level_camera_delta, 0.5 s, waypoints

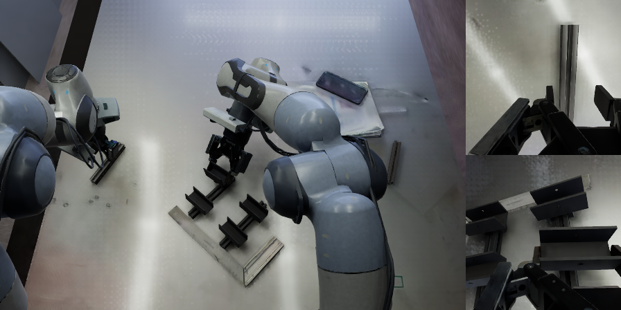R -41 1053 575, -39 61 -69, -67 32 67, 76. L -377 1041 641, 0 100 0, -89 0 46, 50. Camera 1105, 0 85 52, 100 0 0

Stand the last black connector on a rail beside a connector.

R503501496500499501460 L500500500499500500499
